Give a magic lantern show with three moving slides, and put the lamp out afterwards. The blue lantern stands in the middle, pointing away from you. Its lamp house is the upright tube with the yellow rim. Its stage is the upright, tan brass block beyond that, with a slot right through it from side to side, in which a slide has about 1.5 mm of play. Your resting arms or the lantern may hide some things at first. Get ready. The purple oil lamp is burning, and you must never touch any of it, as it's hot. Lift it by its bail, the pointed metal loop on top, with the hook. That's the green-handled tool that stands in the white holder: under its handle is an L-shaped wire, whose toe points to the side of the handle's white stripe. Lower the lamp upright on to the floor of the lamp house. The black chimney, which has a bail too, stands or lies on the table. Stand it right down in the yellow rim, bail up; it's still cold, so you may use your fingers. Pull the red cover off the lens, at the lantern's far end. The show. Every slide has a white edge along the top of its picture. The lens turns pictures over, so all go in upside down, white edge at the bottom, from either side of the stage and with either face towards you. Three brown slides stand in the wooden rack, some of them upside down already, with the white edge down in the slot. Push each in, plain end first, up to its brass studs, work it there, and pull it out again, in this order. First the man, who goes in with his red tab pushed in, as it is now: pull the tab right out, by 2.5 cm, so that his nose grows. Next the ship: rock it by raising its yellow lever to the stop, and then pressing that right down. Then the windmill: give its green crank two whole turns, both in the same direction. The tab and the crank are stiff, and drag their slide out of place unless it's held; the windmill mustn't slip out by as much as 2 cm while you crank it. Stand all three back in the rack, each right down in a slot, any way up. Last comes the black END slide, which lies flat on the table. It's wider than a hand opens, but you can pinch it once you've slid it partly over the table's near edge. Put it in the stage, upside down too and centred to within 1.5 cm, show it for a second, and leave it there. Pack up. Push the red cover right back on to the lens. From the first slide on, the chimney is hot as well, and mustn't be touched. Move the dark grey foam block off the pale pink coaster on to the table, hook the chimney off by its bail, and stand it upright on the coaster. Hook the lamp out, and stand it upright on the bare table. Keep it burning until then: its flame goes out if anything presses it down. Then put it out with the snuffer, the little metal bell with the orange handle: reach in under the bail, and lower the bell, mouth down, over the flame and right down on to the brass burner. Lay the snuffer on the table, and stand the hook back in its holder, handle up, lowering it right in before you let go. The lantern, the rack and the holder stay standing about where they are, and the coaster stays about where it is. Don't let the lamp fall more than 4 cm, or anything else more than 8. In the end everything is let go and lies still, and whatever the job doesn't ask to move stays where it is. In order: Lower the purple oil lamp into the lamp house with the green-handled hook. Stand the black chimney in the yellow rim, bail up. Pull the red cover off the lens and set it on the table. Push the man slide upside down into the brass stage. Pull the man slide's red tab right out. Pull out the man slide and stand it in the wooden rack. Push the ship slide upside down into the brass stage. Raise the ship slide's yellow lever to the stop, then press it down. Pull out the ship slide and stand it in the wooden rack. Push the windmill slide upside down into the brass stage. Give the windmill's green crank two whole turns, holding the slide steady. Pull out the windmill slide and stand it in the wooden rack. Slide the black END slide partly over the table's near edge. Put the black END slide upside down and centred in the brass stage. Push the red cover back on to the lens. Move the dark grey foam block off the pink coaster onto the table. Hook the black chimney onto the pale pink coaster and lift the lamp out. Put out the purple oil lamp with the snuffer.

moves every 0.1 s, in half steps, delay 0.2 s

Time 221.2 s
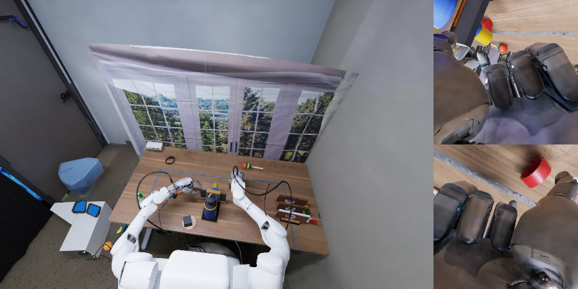C545 R543799444499600501459500409069e581734329 L482780418575565485519500598034e402745316

R505546493
R502540500
R502536498
R506522495498500500460
